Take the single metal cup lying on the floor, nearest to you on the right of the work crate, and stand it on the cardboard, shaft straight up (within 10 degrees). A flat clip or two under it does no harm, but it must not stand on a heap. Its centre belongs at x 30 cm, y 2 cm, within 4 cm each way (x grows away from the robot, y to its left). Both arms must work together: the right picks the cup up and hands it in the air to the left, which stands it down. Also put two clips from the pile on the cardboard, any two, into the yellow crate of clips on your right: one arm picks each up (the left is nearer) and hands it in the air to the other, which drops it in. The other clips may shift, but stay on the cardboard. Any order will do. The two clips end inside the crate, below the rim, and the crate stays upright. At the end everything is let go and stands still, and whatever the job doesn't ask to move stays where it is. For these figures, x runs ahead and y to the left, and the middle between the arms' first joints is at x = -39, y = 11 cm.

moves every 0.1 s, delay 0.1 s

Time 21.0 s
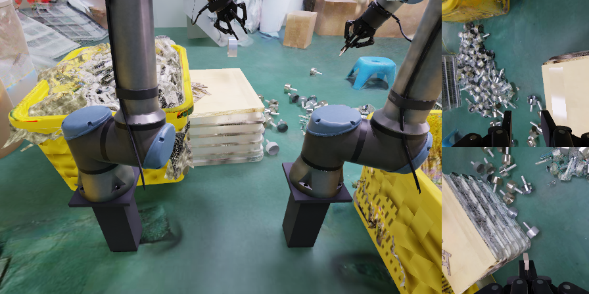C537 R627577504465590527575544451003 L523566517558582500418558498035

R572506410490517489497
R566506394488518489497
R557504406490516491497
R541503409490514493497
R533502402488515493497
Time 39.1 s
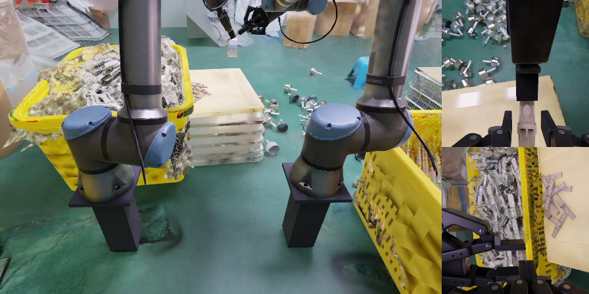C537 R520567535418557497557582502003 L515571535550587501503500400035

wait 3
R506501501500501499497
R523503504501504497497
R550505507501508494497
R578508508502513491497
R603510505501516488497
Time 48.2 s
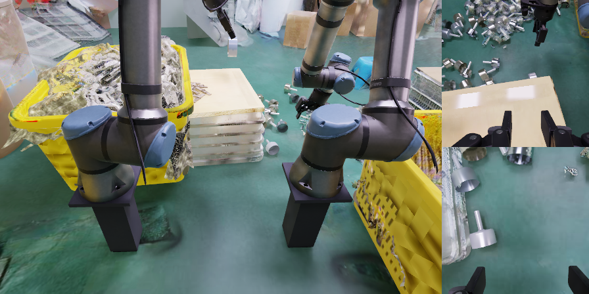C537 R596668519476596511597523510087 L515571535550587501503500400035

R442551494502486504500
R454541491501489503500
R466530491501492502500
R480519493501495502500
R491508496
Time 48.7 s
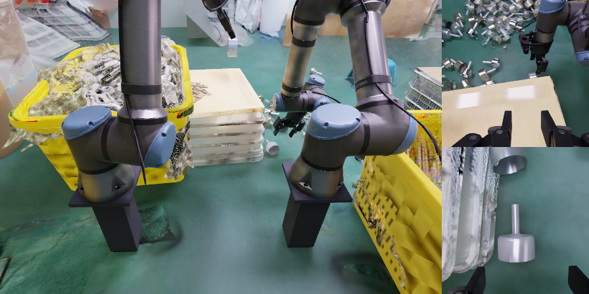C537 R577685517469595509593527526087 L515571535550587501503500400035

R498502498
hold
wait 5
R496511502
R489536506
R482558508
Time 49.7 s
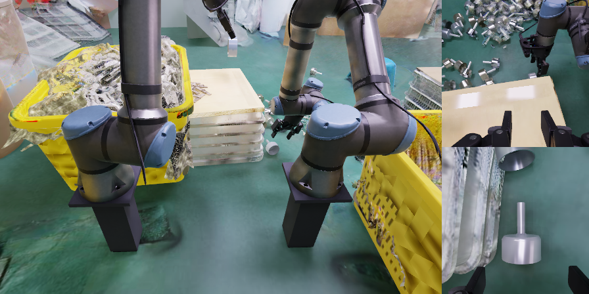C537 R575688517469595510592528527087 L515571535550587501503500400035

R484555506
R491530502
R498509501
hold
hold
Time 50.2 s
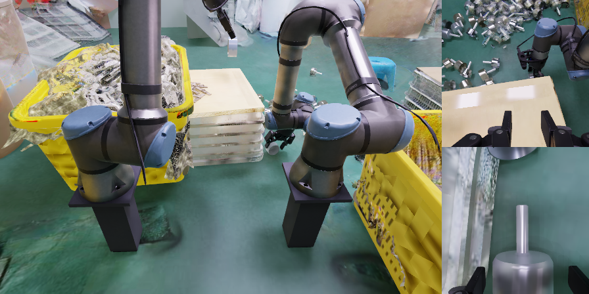C537 R570704519469595509592528527087 L515571535550587501503500400035

hold
R501500500500501499460
R500500500500501500460
R500500500500500500460
R500499500500500500460
R500500500500500500460
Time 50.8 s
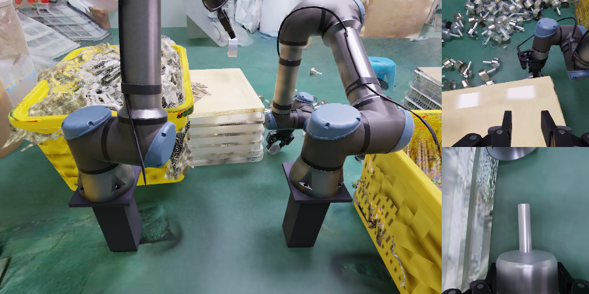C537 R570704519469595510592528526061 L515571535550587501503500400035

R500500500500500500460
R500500500500500500460
hold
hold
R504487499
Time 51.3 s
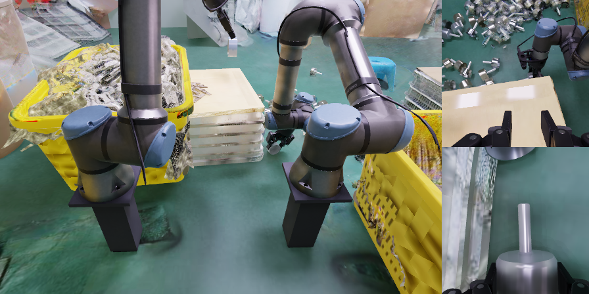C537 R571704519469595510593527526061 L515571535550587501503500400035

R508474497
R509454499504497501490
R507445502508494502490
R502441506513491504490
R498444509516490504490
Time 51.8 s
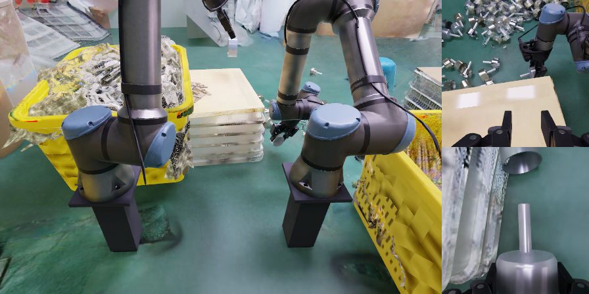C537 R574685519467593515590527534061 L515571535550587501503500400035

R495447510517489505490
R495447510517488504490
R495448510517488505490
R495447510517488505490
R494448510517489505490
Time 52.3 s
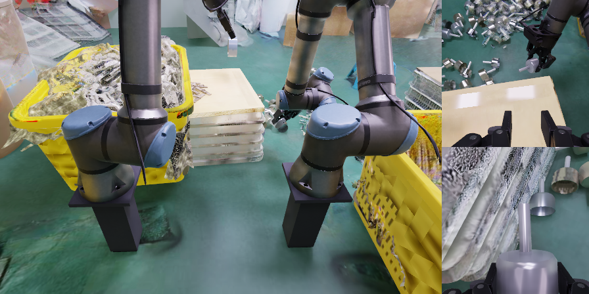C537 R571664523457585531581522554061 L515571535550587501503500400035

R493448509517489504490
R489450509518489504490
R487451509517488505490
R483452509517488505490
R480453509517489505490
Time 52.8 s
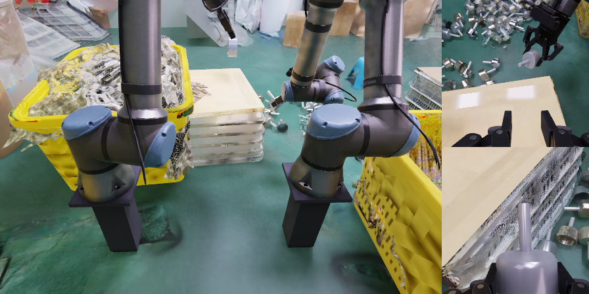C537 R566639527443570543567509574061 L515571535550587501503500400035

R475454509518489504490
R472457508517489505490
R469458508517488505490
R468459508517488505490
R466459508518488504490
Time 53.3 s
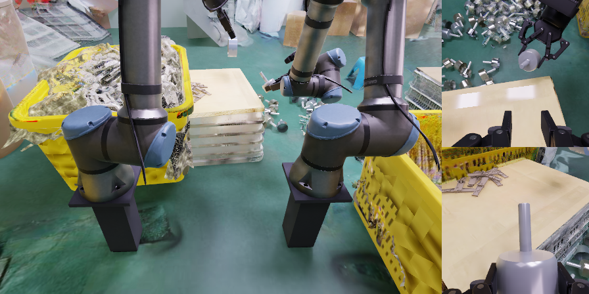C537 R553619531430552549552491585061 L515571535550587501503500400035

R466459508518489504490
R465458508517489505490
R465460508517488505490
R478475505510492503490
R491490502505497501490
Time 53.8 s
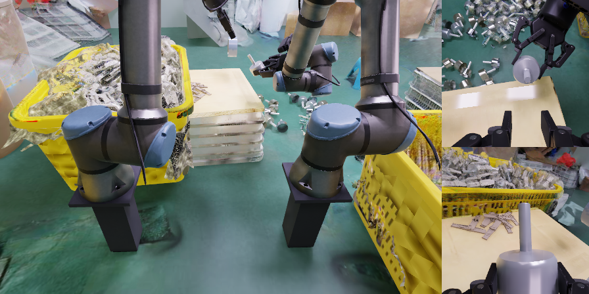C537 R540603534419536547539473588061 L515571535550587501503500400035

hold
hold
hold
hold
L506506500
L522522501500499498500
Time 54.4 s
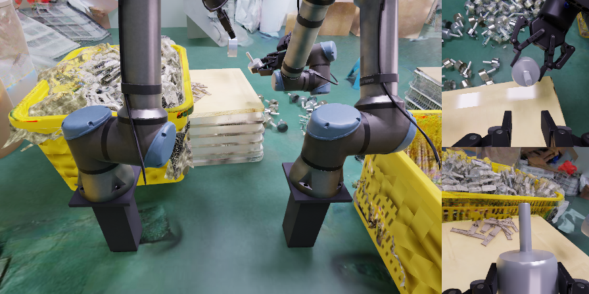C537 R539601534419534547539471588061 L516571535550586501503500400035

L541541499501499496500
L553553495500500493500
L551551491500500494500
L536537492499500495500
L518519495
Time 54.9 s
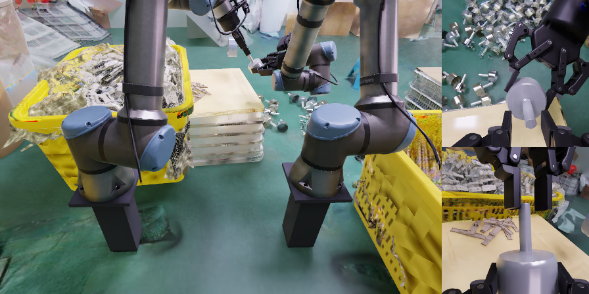C537 R539602534419534547539471588061 L535590533557582502504500400035

L505506498
L501502499
hold
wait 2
L501501500500500500465
L501500500500500500465
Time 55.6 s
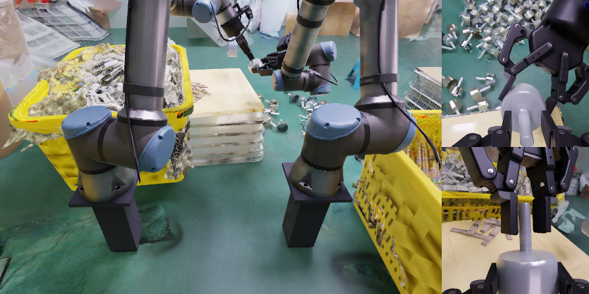C537 R539602534419534547539471588061 L536592532557582502504500400034

L501500500500500500466
L500500500500500500481
L500500499500500500488
L500500499500500500488
R500500501500500500526 L500500499500500500488
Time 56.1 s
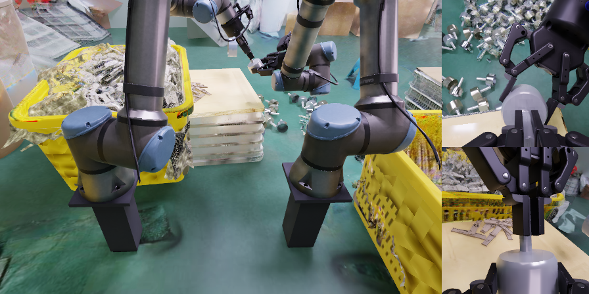C537 R539602534419534547538471588061 L536592532557582502504500400012

R500499501500500500526
R500499501500500500526
R500499501500500500519
R500499501500500500507
hold
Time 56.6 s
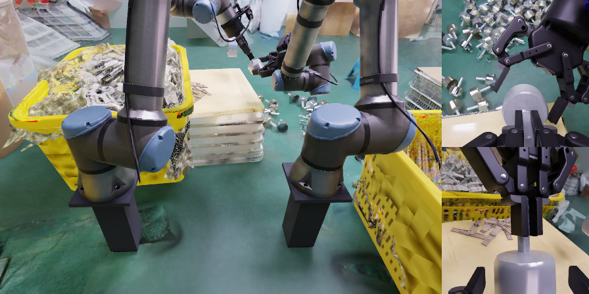C537 R539602534419534547538471588087 L536592532557582502504500400012

hold
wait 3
L498505506500500503490
L491517520499500509490
L481533539499499518490
L471546553499499525490
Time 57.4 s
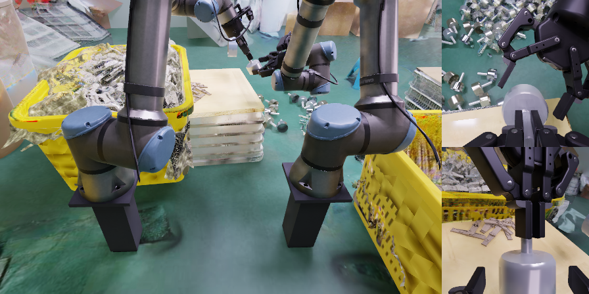C537 R539602535419534547538471588087 L533597538549587502504500400012

L464552558499499529490
L459552556498500530490
L460546548498501529490
L466536538499502524490
L478523523499502516490
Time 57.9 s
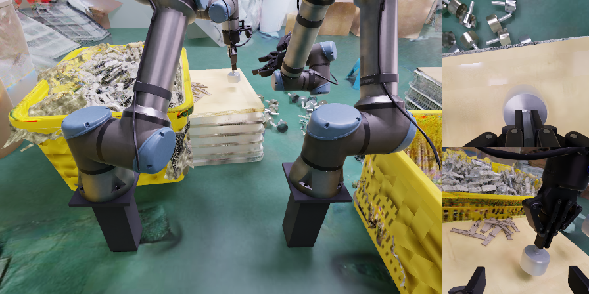C537 R539602535419534547538471588087 L517617562506600500504500400012

L489511511500501507490
L497504503
L499502501
L500500501
hold
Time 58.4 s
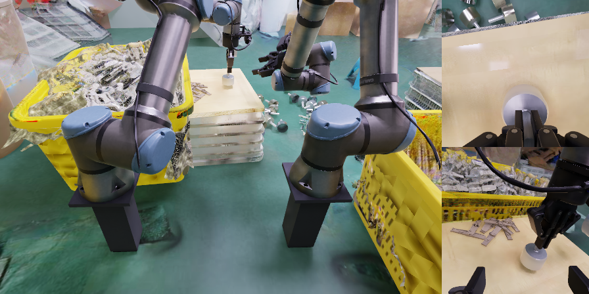C537 R539602535419534547538471588087 L514620564500600500503500400012

L500501501
L500502501
L500503500
L499504500
L499505499
L500504500
L500504500
L500504500
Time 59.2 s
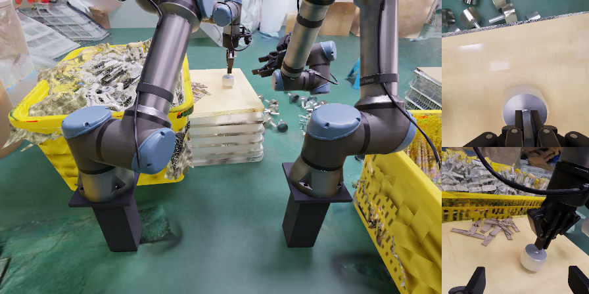C537 R539602535419534547538471588087 L514621565500600501503501400012

L499503499
L499504499
L499504499
L500503500
L500504500
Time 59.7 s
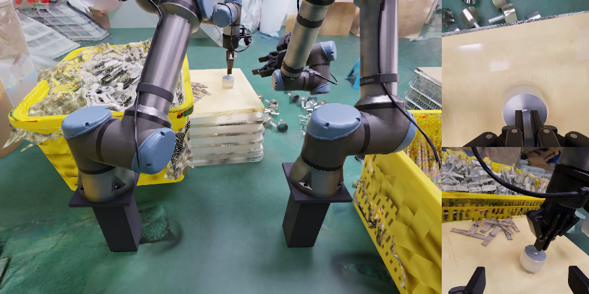C537 R539602535419534547538471588087 L514621565500600501503501400012

L500505500
L500504500
L499504500
L499505499
L499505499
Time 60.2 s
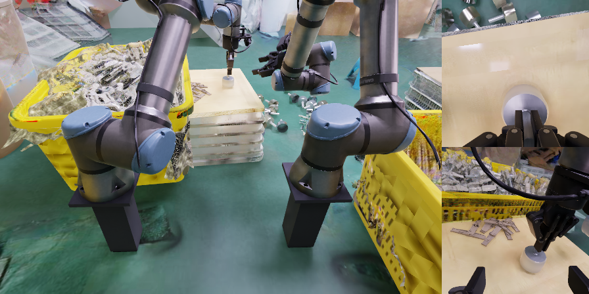C537 R539602535419534547538471588087 L514622565500600501503501400012

L499505499
L500504500
L500504500
L500504500
L500504500
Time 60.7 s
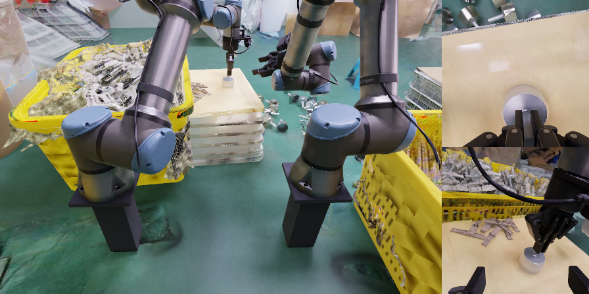C537 R539602535419534547538471588087 L514623565500600500503500400012

L500504500
L499504499
L499505499
L499504499
L500500500
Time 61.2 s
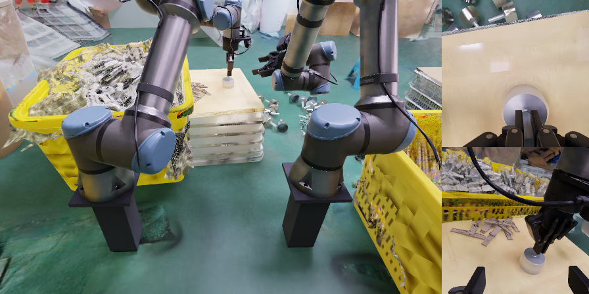C537 R539602535419534547538471588087 L514624565500600501503501400012

hold
L500499500
hold
hold
L500501499500500500532
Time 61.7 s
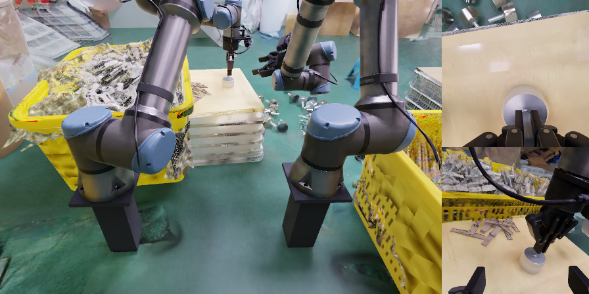C537 R539602535419534547538471588087 L514623565500600501503501400012

L500501499500500500532
L500501499500500500532
L500500500500500500522
L500500500500500500510
hold
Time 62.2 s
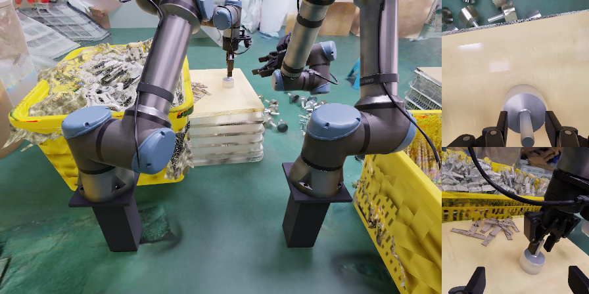C537 R539602535419534547538471588087 L514624565500600501503501400044

hold
R504491497 L500489500
R508481494 L500478500
R514468490 L499461499
R516463489 L498453498
R517459488 L493449494
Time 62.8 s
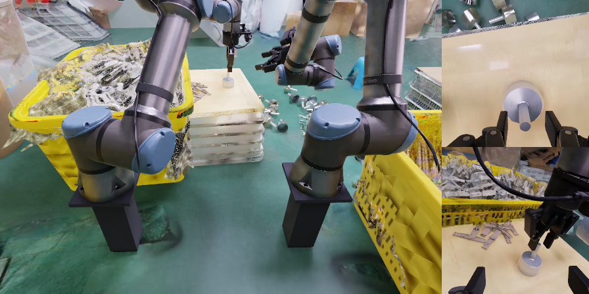C537 R542594532419534547538471588087 L514615564500600500503500400044

R516460489 L489451491
R516461489 L485453488
R516463489 L484454486
R510477493 L488471491
R505490497 L494487496
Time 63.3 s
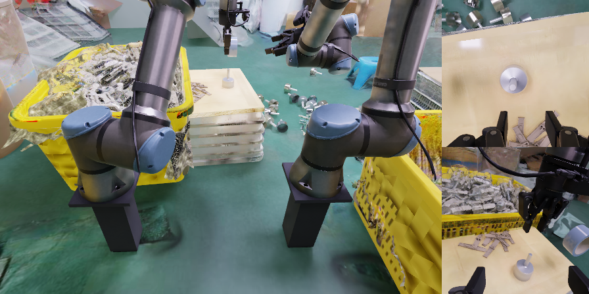C537 R549576527419534547539471588087 L509594560500600501503501400044

hold
hold
hold
hold
hold
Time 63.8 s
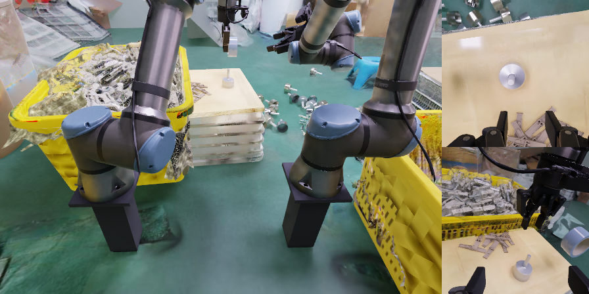C537 R550575527419534547539471588087 L508593559500600500503500400044

hold
hold
hold
hold
hold
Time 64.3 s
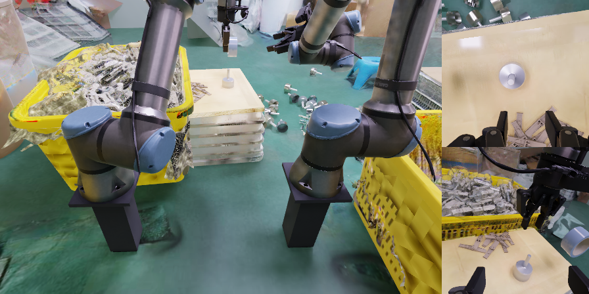C537 R550575527419534547538471588087 L508593559500600500503500400044

hold
hold
hold
hold
hold
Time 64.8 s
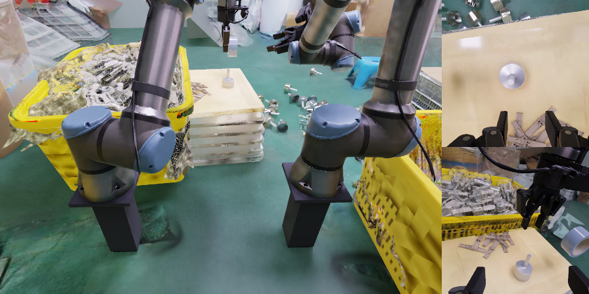C537 R550575527419534547538471588087 L508593559500600500503500400044

done
